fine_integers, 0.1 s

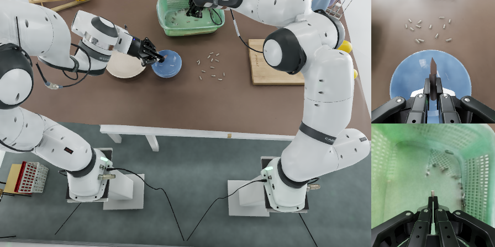R 697 19 62, 16 45 -88, 93 23 29, 4. L 415 126 88, 7 -76 -65, -100 -9 0, 11. Camera -199 -11 923, 37 2 -93, 5 -100 0
69750,1895,6234,-17240,-23548,-7035,377,41535,12587,8847,17957,-16334,8290,1089

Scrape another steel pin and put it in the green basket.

70606,1420,4013,-17308,-24393,-6600,0,41536,12587,8847,17957,-16333,8290,2
